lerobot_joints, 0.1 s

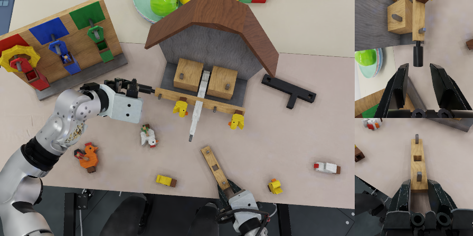R joints 36 -45 3 -31 25 0 13, 182 -157 12, 76 46 -46, 51 -86 0, 22. L joints -60 50 -38 0 7 19 -61, 370 67 98, 45 -50 -74, -81 13 -57, 31. Camera 141 -49 820, 24 2 -97, 7 -100 0
{"right_j1.pos": 35.9, "right_j2.pos": -45.0, "right_j3.pos": 3.2, "right_j4.pos": -31.4, "right_j5.pos": 25.2, "right_j6.pos": -0.1, "right_j7.pos": 13.1, "right_grip.pos": 27, "left_j1.pos": -59.8, "left_j2.pos": 50.3, "left_j3.pos": -37.9, "left_j4.pos": 0.1, "left_j5.pos": 6.9, "left_j6.pos": 18.9, "left_j7.pos": -60.7, "left_grip.pos": 38}

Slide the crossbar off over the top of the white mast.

{"right_j1.pos": 35.9, "right_j2.pos": -45.3, "right_j3.pos": 3.0, "right_j4.pos": -31.7, "right_j5.pos": 25.6, "right_j6.pos": 0.5, "right_j7.pos": 13.0, "right_grip.pos": 43, "left_j1.pos": -59.8, "left_j2.pos": 50.3, "left_j3.pos": -37.9, "left_j4.pos": 0.1, "left_j5.pos": 6.9, "left_j6.pos": 18.9, "left_j7.pos": -60.7, "left_grip.pos": 39}
